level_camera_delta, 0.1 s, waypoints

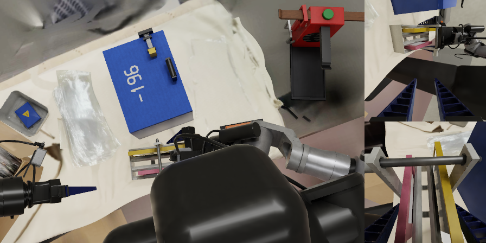R -32 1080 72, -78 62 -9, -12 -1 99, 96. L -230 961 -8, 89 43 15, 43 -90 5, 36. Camera 1110, 0 99 17, 100 0 0

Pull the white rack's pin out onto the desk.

R500500499500500500497 L558507501499503502501
